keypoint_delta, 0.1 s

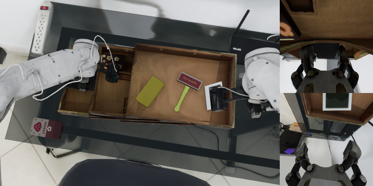R 336 802 187, 25 97 2, -6 0 100, 120. L -214 1015 305, -18 98 2, -9 1 -100, 76. Camera 1068, 0 97 24, 100 0 0

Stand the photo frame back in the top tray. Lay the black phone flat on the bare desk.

R500500500500500495499500504 L501498501504500540497501461
